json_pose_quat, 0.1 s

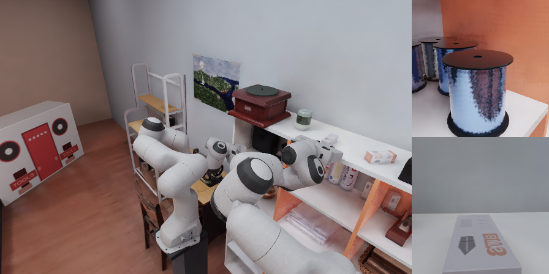R 571 22 321, 98 -2 -17, -2 -100 -1, 55. L 524 390 72, 63 -70 -33, -74 -67 0, 77. Camera -411 -365 842, 54 70 -47, 79 -61 0
{"right": {"position": [0.571, 0.022, 0.321], "rotation": [0.005, 0.766, -0.011, 0.643], "gripper": 0.055}, "left": {"position": [0.524, 0.390, 0.072], "rotation": [0.235, 0.747, -0.330, 0.527], "gripper": 0.077}}

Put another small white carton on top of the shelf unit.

{"right": {"position": [0.548, 0.022, 0.334], "rotation": [0.013, 0.758, -0.016, 0.652]}, "left": {"gripper": 0.078}}
